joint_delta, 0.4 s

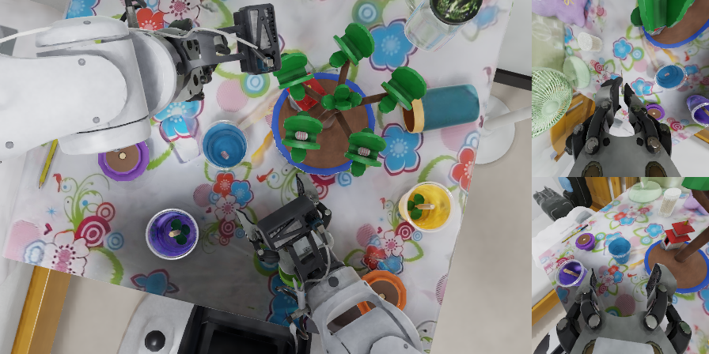R joints -83 -56 33 -118 -67 17 20, 303 56 133, 62 68 -40, 70 -71 -11, 91. L joints -12 -36 21 -113 26 0 -49, 451 171 215, 43 -20 -88, -86 -38 -34, 3. Camera 281 65 849, 6 0 -100, 24 -97 2

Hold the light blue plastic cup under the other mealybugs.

R539405451609426527520501 L500500500500500500500497
